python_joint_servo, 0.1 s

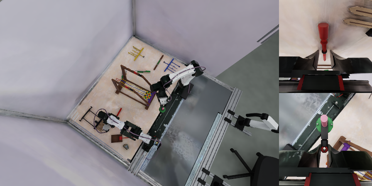R joints 53 85 69 -61 -42 -71, 102 -22 160, -45 54 -71, 78 63 -1, 25. L joints 5 119 83 -54 1 -89, 382 308 16, -1 0 -100, 100 7 -1, 39. Camera 128 300 1298, 15 -24 -96, -84 -54 1
right.servo_j([0.923, 1.486, 1.196, -1.061, -0.728, -1.242])
right.gripper.move(0.025)
left.servo_j([0.088, 2.085, 1.456, -0.945, 0.013, -1.549])
left.gripper.move(0.039)

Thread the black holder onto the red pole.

right.gripper.move(0.000)
left.servo_j([0.089, 2.082, 1.469, -0.965, 0.005, -1.554])
